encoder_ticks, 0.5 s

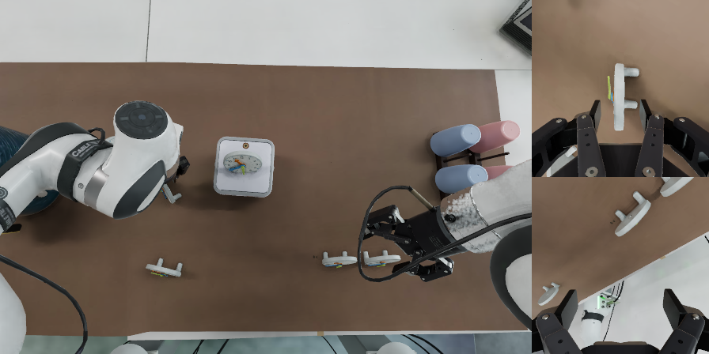R joints 18 -11 -9 -124 25 93 51, 384 -225 242, -38 39 -84, -72 -70 0, 87. L joints -12 18 -11 -107 15 111 -61, 543 269 86, -17 26 -95, 52 -80 -31, 48. Camera 467 7 765, 14 -1 -99, 0 -100 1
2255,1921,1945,641,2330,3112,2625,87,1907,2254,1922,830,2219,3310,1355,48

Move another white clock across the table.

2255,1921,1945,641,2330,3112,2625,87,1910,2256,1918,831,2219,3304,1355,44
